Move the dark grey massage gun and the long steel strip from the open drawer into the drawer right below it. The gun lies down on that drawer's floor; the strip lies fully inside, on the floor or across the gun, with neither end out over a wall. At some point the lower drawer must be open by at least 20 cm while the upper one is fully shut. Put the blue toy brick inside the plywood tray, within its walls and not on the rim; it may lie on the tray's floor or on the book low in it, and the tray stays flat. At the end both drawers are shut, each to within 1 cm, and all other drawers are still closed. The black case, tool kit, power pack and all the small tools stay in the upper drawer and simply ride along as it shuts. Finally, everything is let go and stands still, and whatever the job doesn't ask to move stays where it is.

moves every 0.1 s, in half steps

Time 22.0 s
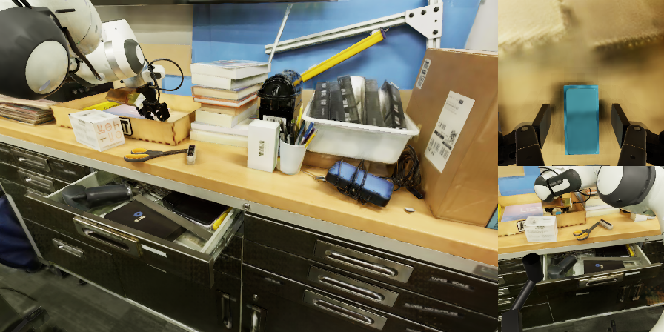C529 R420581469516595526588499453062e416502333

R506492510504496500500
R506492510504496500500
R506492510504496500500
R506492510504496500500
R506492510504496500500
R506492510504496500500
R506492510504496500500
R504494506
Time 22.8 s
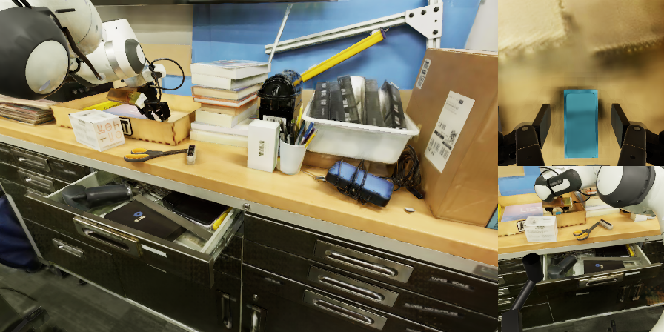C529 R421580470516595528589499454062e416502333

R503496504
hold
hold
hold
R498464490501498503490
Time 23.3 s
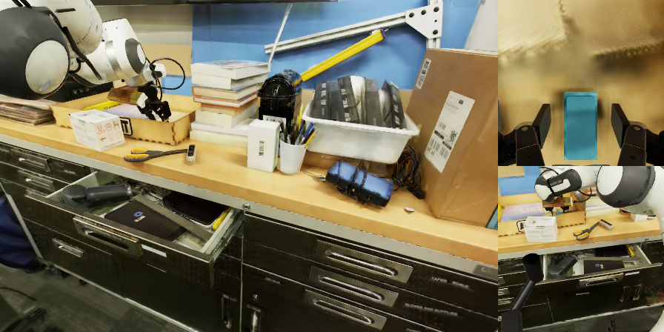C529 R421579471516594529589499455061e416501333

R495428482501498503490
R494384466499498502492
R491352449
R500360401488480501500
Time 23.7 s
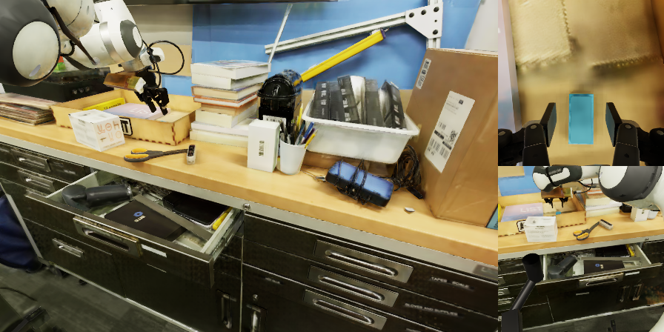C529 R421564471515594532590500456052e416496329

R509382358481462498500
R526438313474442494500
R540484280469428490500
R545518260467420486500
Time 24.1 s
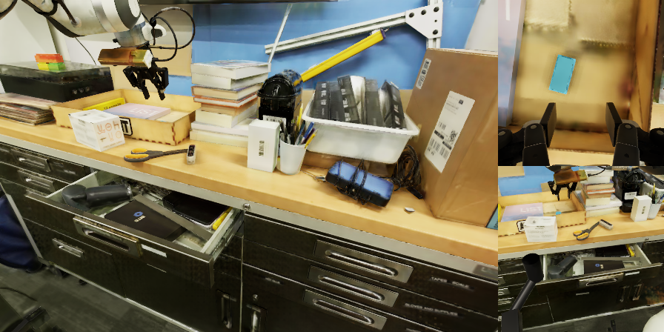C529 R426551453508596527599496485052e420480315

R543534255469416486500
R544542257472414485500
R546546261474416485500
R556552268478420485500
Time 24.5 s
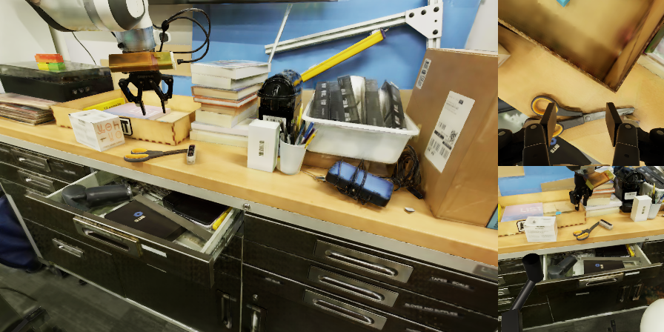C529 R434556424501599517595493531052e419467297

R564556276480422486500
R573564284482426487500
R577570293484430488500
R583572300486432491500
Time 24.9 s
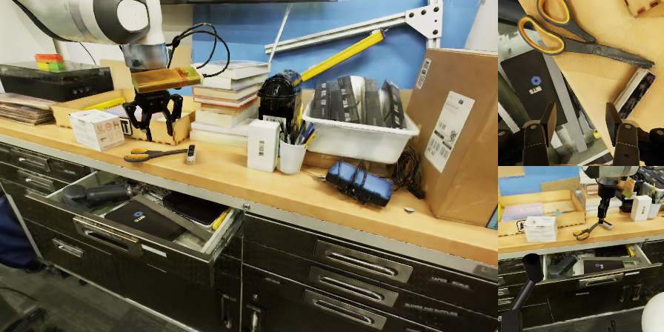C529 R447564397499600509574495567052e410460284

R585572306486432493500
R578578320487436494500
R569584334489440495500
R546600369493454497500
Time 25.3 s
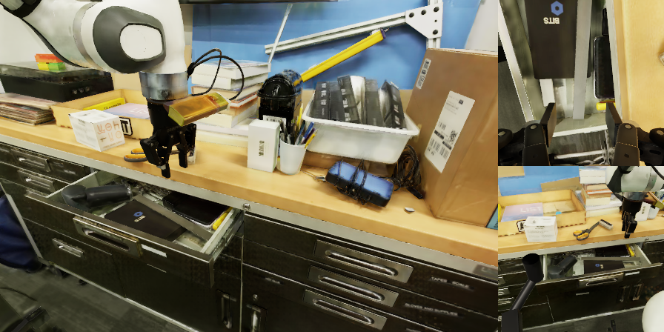C529 R461576373499600502548498588052e407458280

R530612399495466497500
R512616433495480497500
R501618456496488498500
R497618474496494498500
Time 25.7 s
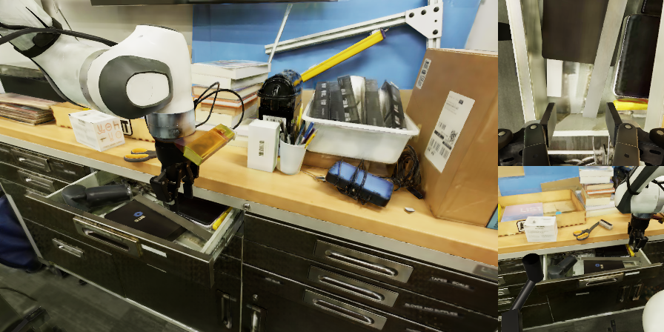C529 R465591364500600501537499593052e412459281

R495618482
R493606481
R488594479
R481562474
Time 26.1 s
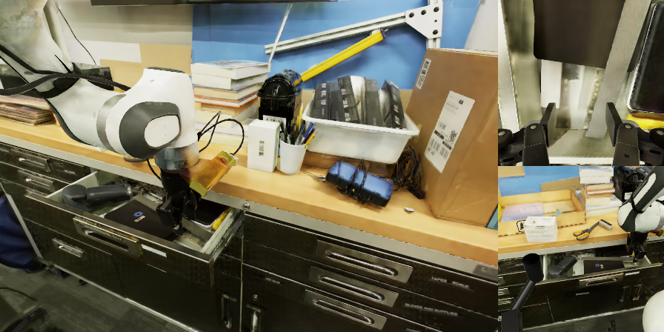C529 R466606362500600500535500594052e423463285

R477536469
R472514460
R470502451
R466498435
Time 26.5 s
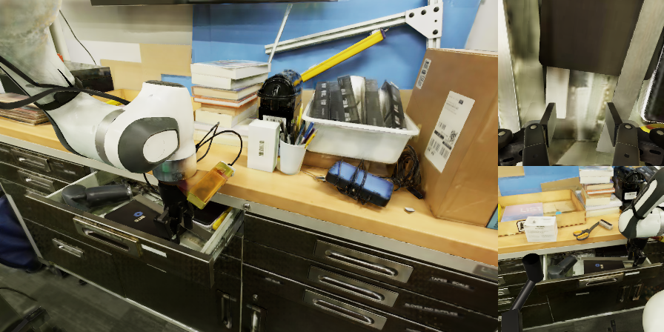C529 R464610360499600500535500593052e424464285

R465494424
R465490415
R462492402
R459496394494502499500
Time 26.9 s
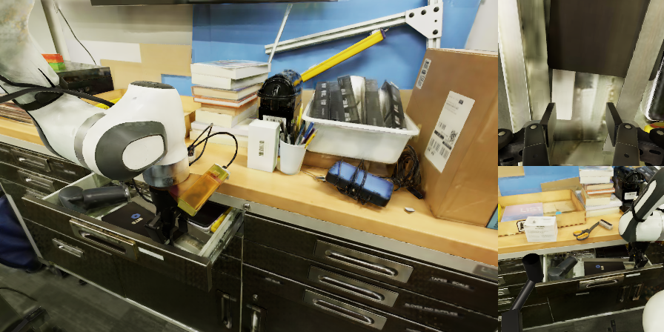C529 R462609357500600503537497593052e420462283

R458498392492502498500
R465500406492500498500
R471500425492500498500
R489496466495510497500
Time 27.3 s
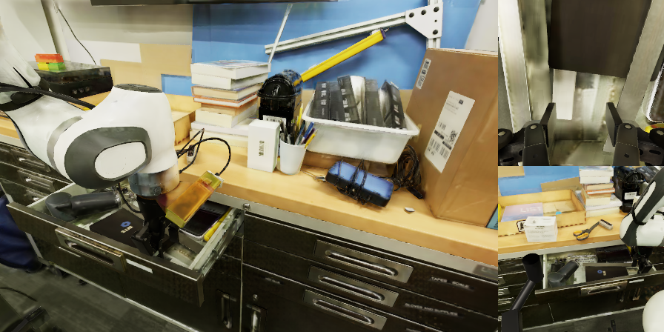C529 R459609348499600502536499593052e415460281

R504492506496522498500
R514490535496530498500
R520488556496536500500
R514496555495532502500
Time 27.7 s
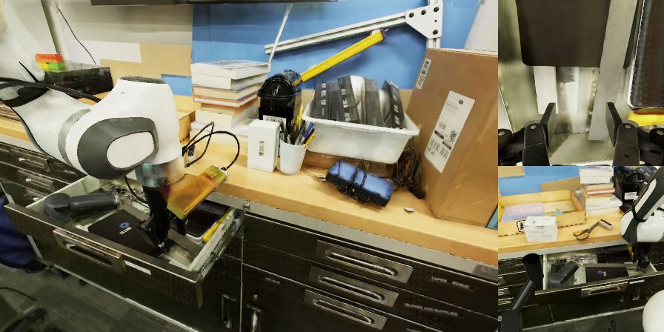C529 R463606353502600502547497588052e416460281

R507502550496528505500
R500508529496520505500
R493510510494514504500
R491510496492508503500
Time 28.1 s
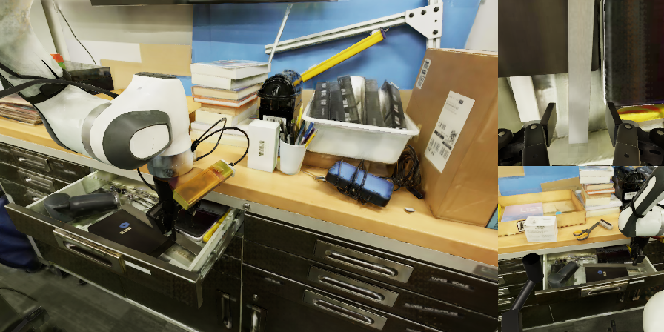C529 R464606360501600503554497584052e420462283

R489508490492506503500
R488506488493506501500
R488504488493506501500
R488504488493506501500
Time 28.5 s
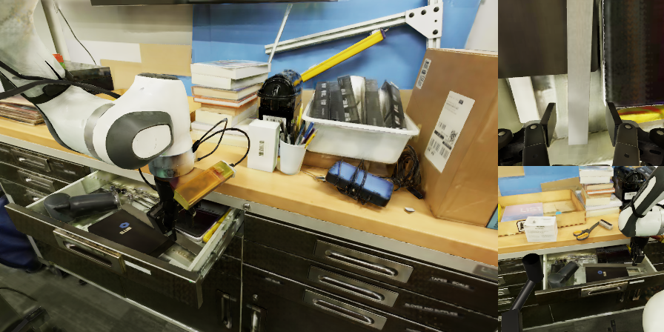C529 R464606360501600503554497584052e421462284

R488504488493506501500
R488504488495504502500
R488504488495504502500
R488504488495504502500
R488504488495504502500
R488504488495504502500
R490504489496504500500
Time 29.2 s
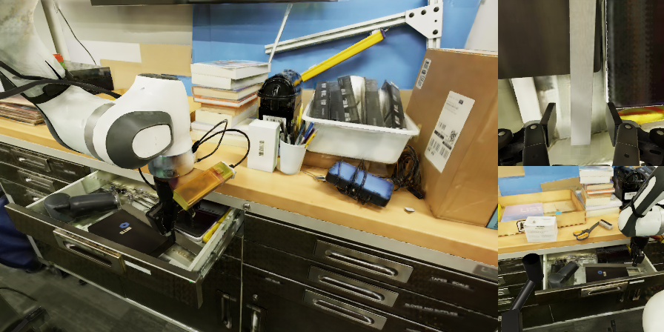C529 R464607359500600501555499584052e421462284

R493502492
R494502495
R496502494
R496500494
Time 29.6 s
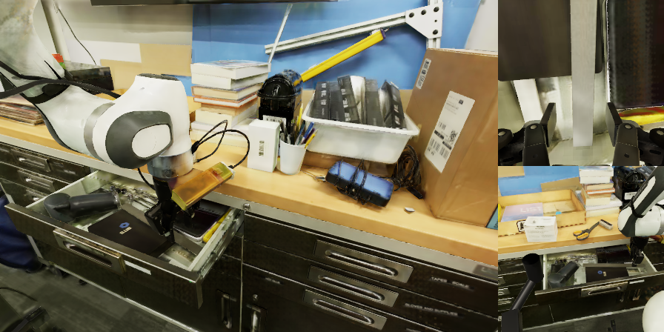C529 R463607359500600501555499583052e421462284

R496500494
R496500494
R496500494
R496500494
R496500494
R498500495
R497500496
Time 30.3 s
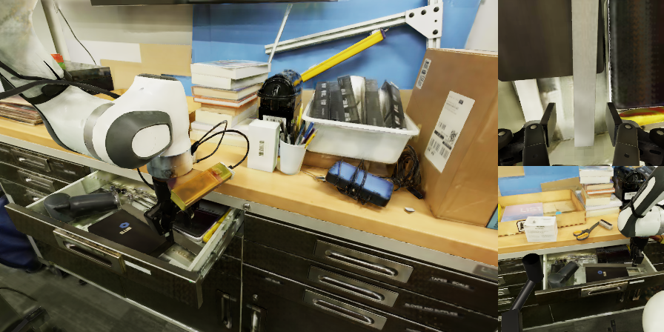C529 R463607359500600500556500583052e420462284

hold
hold
hold
R501516503
R505534509
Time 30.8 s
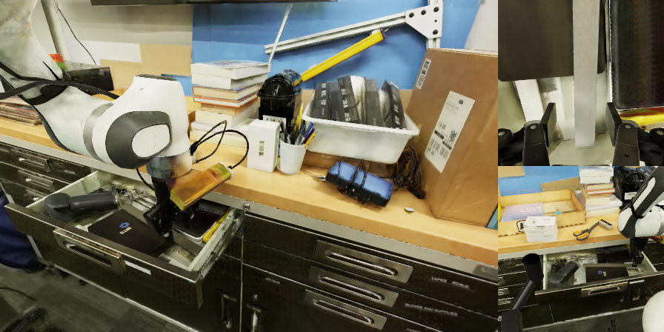C529 R463607358501600500556500583052e421462284

R505544509
R505550513
R506538516
R507526519
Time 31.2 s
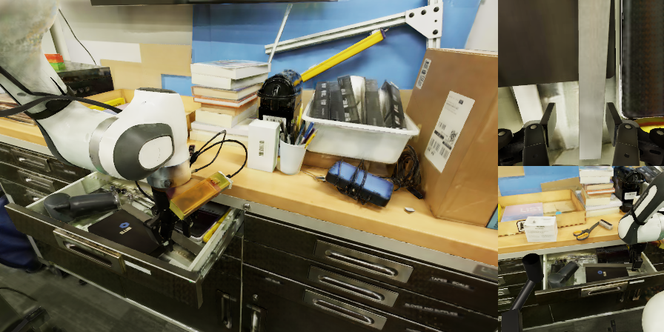C529 R462613357501600498555501583052e425464286

R510514520504502502460
R510506520504502500460
R511504519504502500460
R508504517504500500460
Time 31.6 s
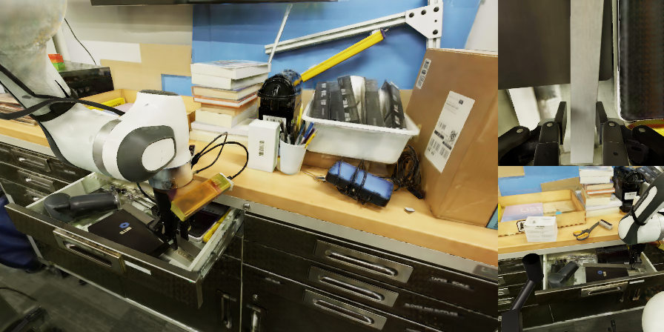C529 R463613358500600498556501583028e426465286

R508506515504500500469
R507506514504500500474
R507478514504500500474
R507450514504500502474
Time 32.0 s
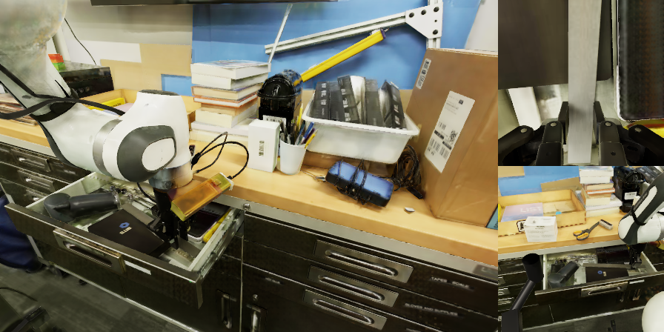C529 R463613358500600499556501583026e425464286

R499412517
R490380517
R466350521
R442334524
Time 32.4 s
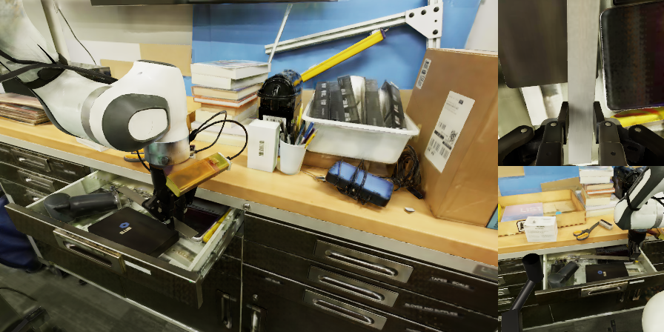C529 R461602361499600499558502581026e417461283

R425326527502494496490
R416324529502494496490
R410326533504494497490
R408330536504496500490
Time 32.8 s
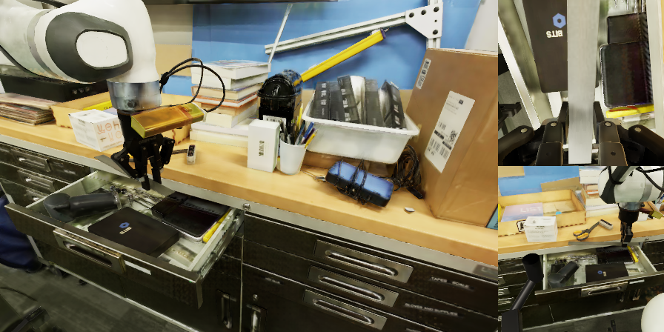C529 R447575367501600498557501582026e395456274

R406354559504496500490
R401376584504496502490
R398418618505496504490
R397452644504494506490
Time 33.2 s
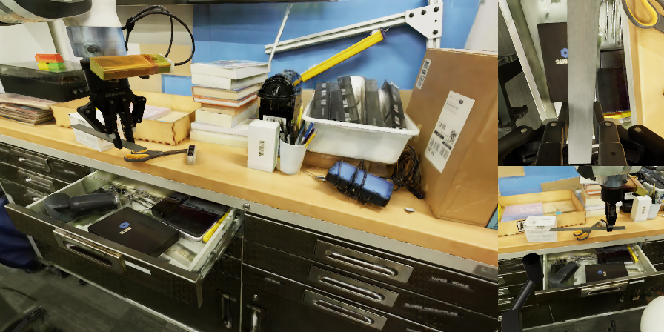C529 R432556377504600499555498583026e387457271

R403476660503494508490
R408490671499494511490
R409494678500494513490
R411494684499494515490
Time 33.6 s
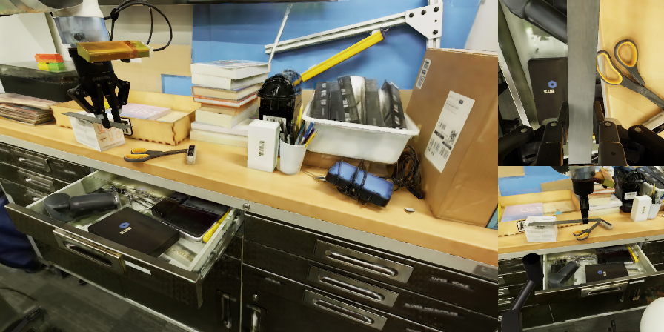C529 R419553395507600500552496585026e396457280

R414496678499494515490
R417498671499496515490
R439524635499498515490
R460546598498500514490
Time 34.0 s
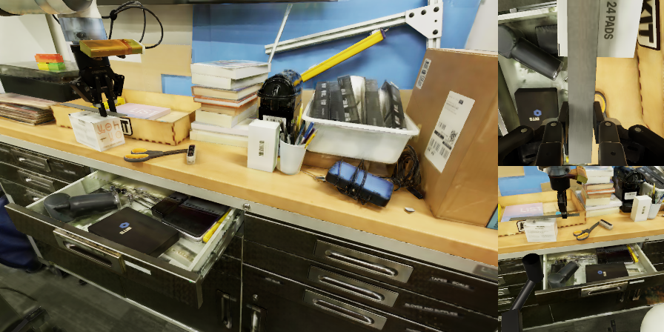C529 R405554418505600501549497587026e412466299

R484552561499500513490
R500546538498500508490
R502524528501500507490
R502508523
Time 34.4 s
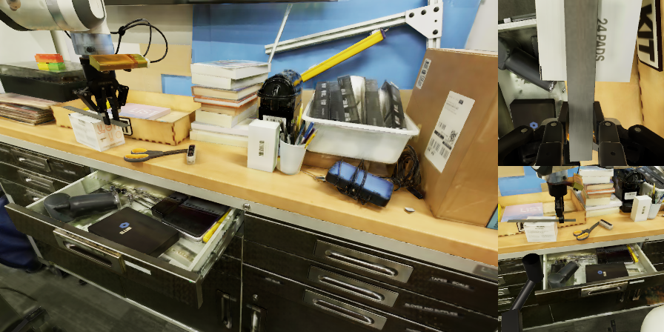C529 R404561421502600498550501587026e416470305

R501502521503500504527
R501502521503500504527
R501502521503500504527
R501502521503500504519
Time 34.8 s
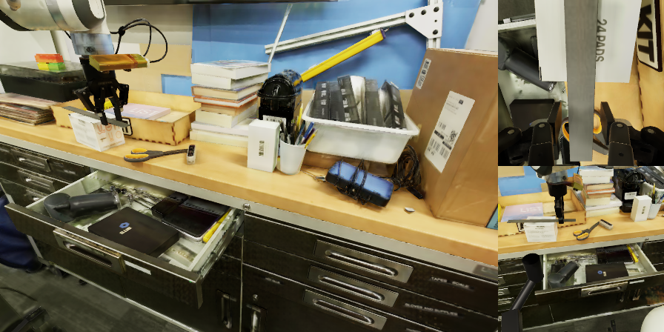C529 R404561421502600498550501587046e416471305

R501502521503500504511
R502502519
R502502519
R502502519
R502502519
R502502519
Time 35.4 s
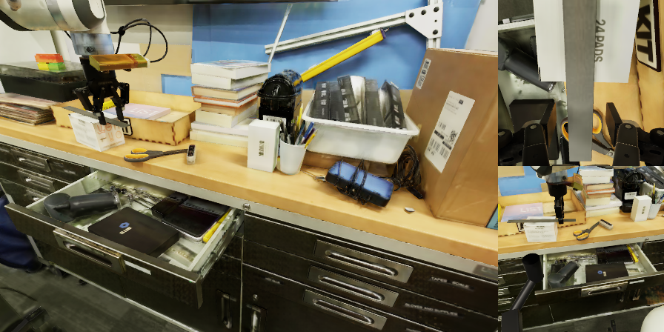C529 R404561422502600499550500587052e416471305

R500502518
R499502515
R499502511
R499500506
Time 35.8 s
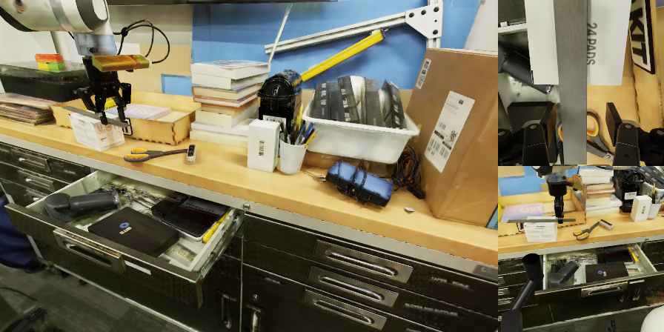C529 R404561423500600499550501586052e417472307

R500500504
hold
hold
hold
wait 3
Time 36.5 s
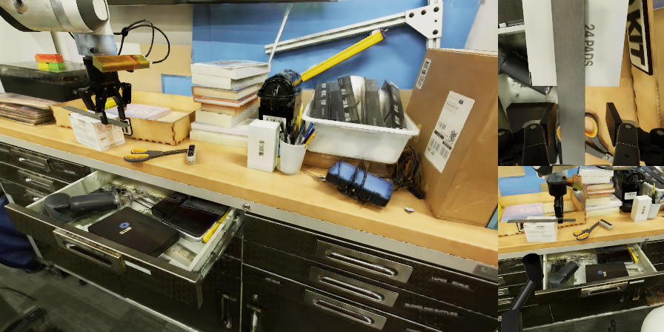C529 R404561424500600500550500586052e417472307

hold
hold
R496472494500498500528
R493444488500498500528
R466446440500498500525
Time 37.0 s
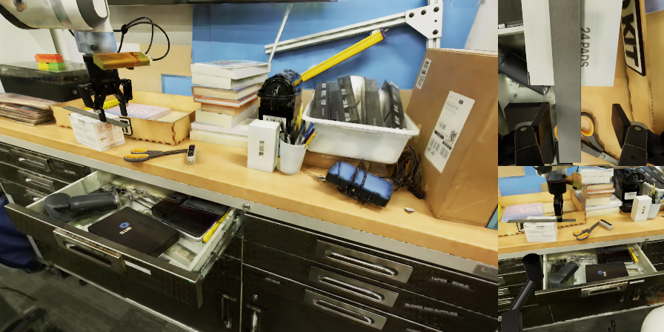C529 R403559425500600501550499587068e416471305

R441456390497500501517
R424476343496502498508
R423494316496506494500
R439522319498530490500
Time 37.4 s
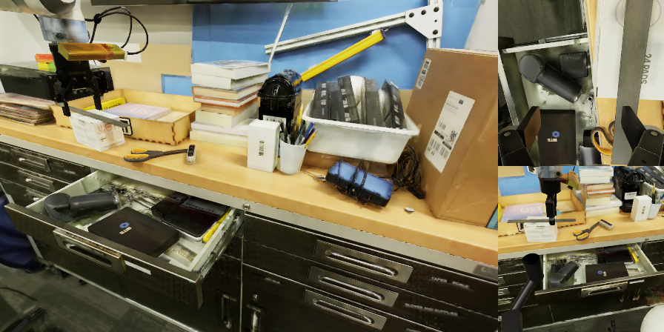C529 R389554410495600500549503587080e407463294

R458544330499556488500
R487560372500580487500
R507568410499594488500
R516570443498600490500
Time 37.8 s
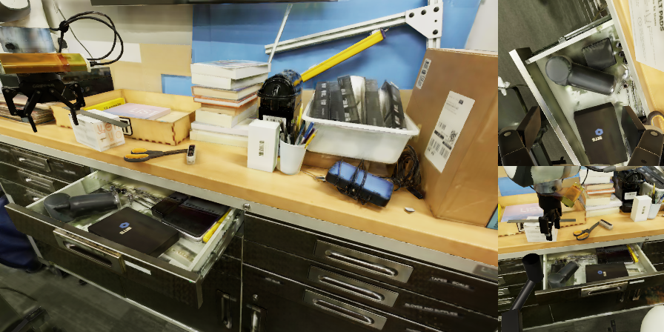C529 R383558396498600500572501570080e394458280

R517572464498604495500
R514572476498604499500
R511572481498604499500
R509572485496602498500
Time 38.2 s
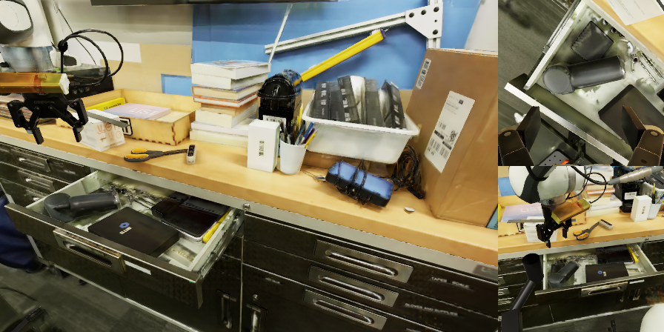C529 R384568393499600501598501520080e394458281

R507572486496602498500
R504572486496602498500
R502572486496602498500
R502572486496600498500
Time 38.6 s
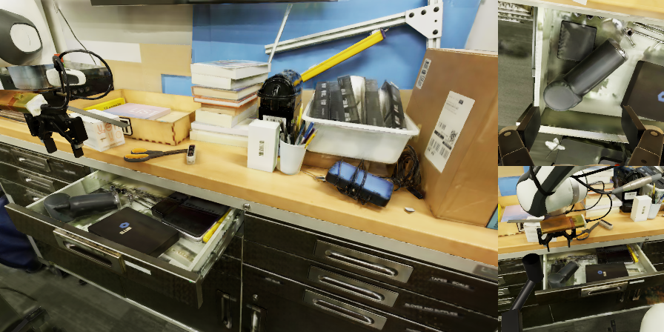C529 R385575393500600501597501476080e398459284

R501572485496600498500
R499570484497600501500
R496570485497600501500
R499570484498598499500
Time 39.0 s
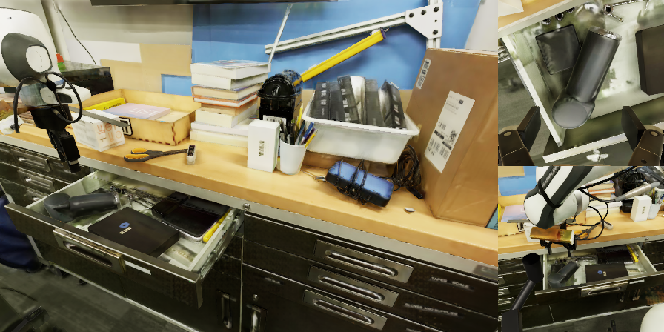C529 R385584393499600501574501433080e403460289

R499572484496594498500
R497588483496568498500
R497602483497544501500
R496598485497524501500
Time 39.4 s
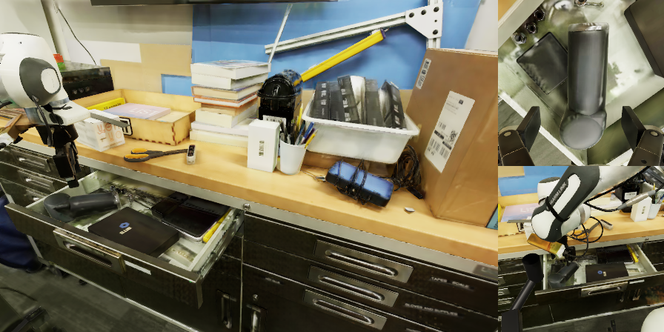C529 R385594393501600501546501411080e407463296

R496586485497516501500
R496556485497510501500
R495530487497508501500
R497510488498508499500
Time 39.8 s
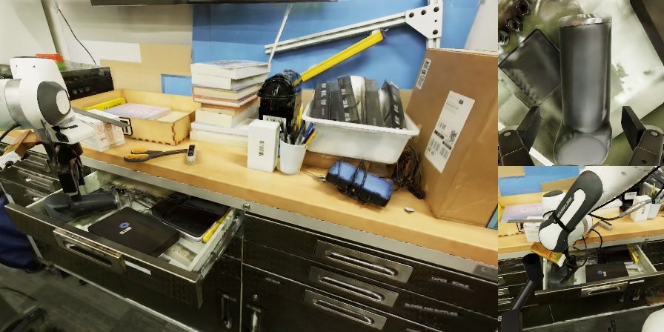C529 R385605392499600500542501409080e411467302

R498502490499508497500
R498500490499506497500
R501500489499506497500
R502500490499506497500
R502500490499506497500
R502500490499506497500
R502500490499506497500
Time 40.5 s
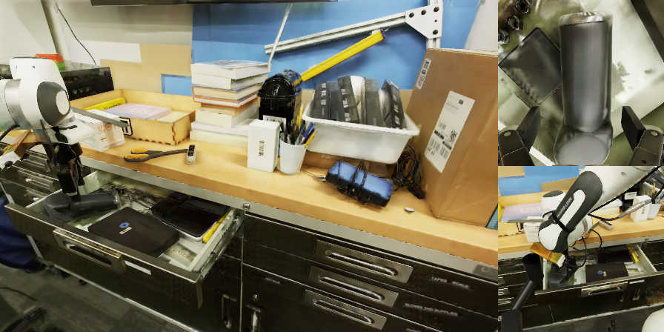C529 R385605392499600500542501409080e411468302

R502500490499506497500
R502500490499506497500
R501500489
R501500489
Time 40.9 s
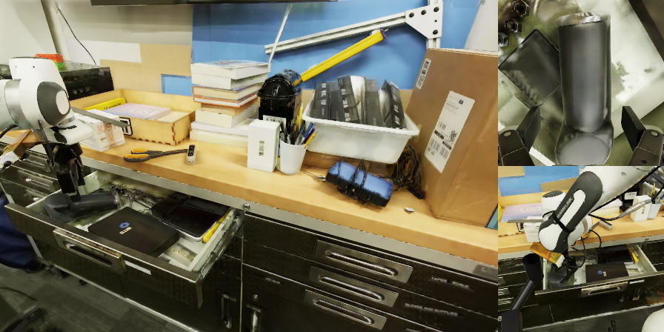C529 R385605392499600501540501408080e411468302

R501500489
R502500490
R502500490
R502500490
R502500490
R502500490
R502498490
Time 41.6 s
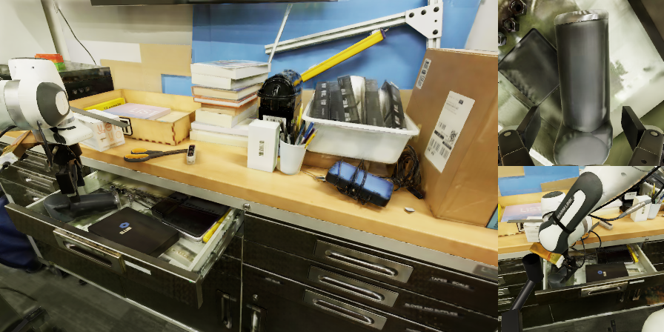C529 R385605392499600500539500408080e411468302

R503498495
R502496496
R504496497
R504496497
R502514496
R504534497
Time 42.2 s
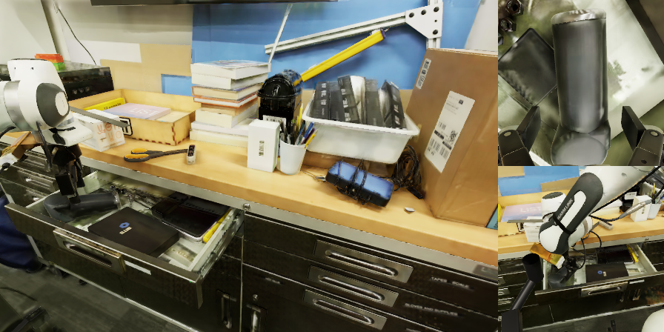C529 R385606391500600500539500408080e411468303

R501550498
R495560502
R491562505
R489558508
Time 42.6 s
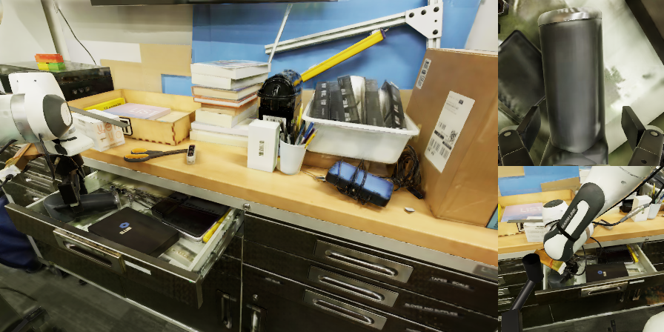C529 R386613390502600500540499408080e412470306

R491542509
R492526512
R491514514501500503460
R492508516501500503460
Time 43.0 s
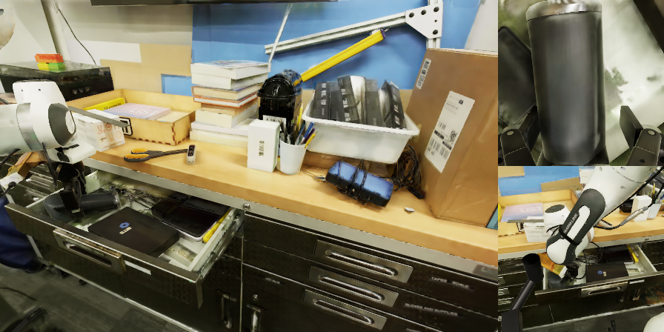C529 R386616389501600499540499408073e413472308

R492508516501500503460
R494510513501500503460
R497512507499500502460
R497512507499500502460
